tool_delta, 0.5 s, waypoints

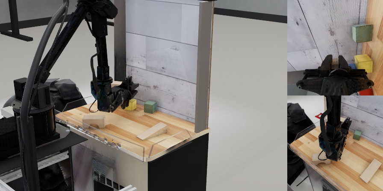R -34 412 1222, 44 -2 90, -12 99 9, 16. Camera 486, 0 34 94, 100 1 0

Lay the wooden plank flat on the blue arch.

R500507504501502499484
